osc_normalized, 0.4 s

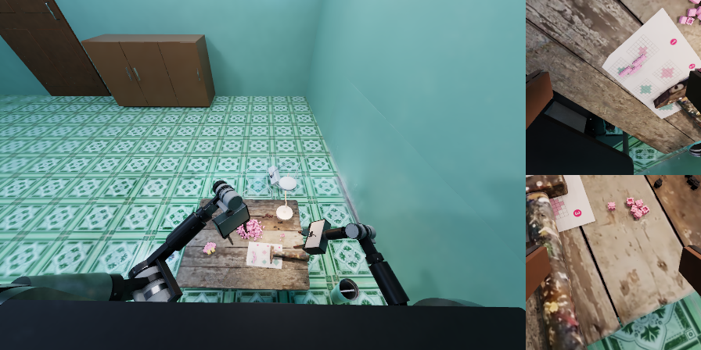R 508 -174 87, 24 54 -81, 92 -40 0, 74. L 488 110 158, -17 -15 -97, 67 -74 0, 74. Base. Camera 133 0 940, 69 0 -73, 1 -100 0

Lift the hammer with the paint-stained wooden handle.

[-0.332, 0.282, 0.011, 0.050, -0.012, 0.389, -1.00, 0.000, 0.000, 0.000, 0.000, 0.000, 0.000, -1.00, 0.000, 0.000, 0.000]
